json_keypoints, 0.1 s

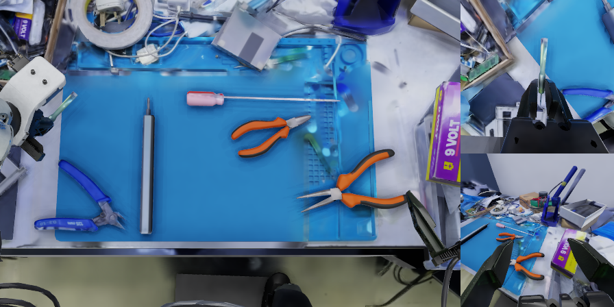R 245 -262 173, 86 44 -25, 44 -90 -3, 82. L 331 261 40, 22 -19 -96, -62 -79 1, 10. Camera 141 5 847, 19 -1 -98, 4 -100 2
{"right": {"points": [141.6, -314.7, 203.0, 222.8, -216.8, 174.4, 267.9, -308.0, 171.2]}, "left": {"points": [304.2, 283.5, 154.7, 321.8, 249.1, 40.1, 340.1, 272.4, 39.7]}}

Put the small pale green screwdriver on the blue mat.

{"right": {"points": [141.6, -314.7, 203.0, 222.8, -216.9, 174.5, 267.8, -308.1, 171.3]}, "left": {"points": [303.6, 273.3, 156.3, 316.9, 240.5, 41.2, 332.1, 253.4, 41.0]}}
